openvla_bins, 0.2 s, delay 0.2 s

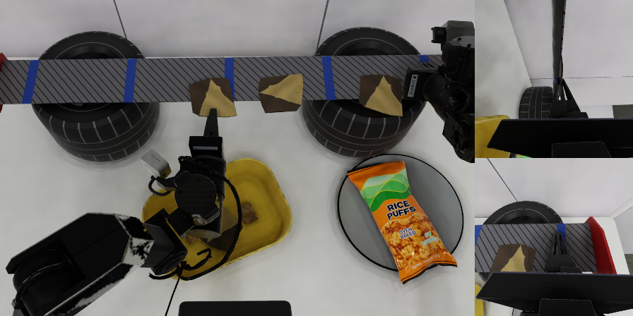R 319 -154 822, 1 -53 85, 100 2 0, 0. L -42 -71 796, 4 -92 39, -3 -39 -92, 0. Camera 851, 0 -42 -91

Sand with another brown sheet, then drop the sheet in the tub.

127 128 128 127 127 128 0 91 128 128 128 128 128 0
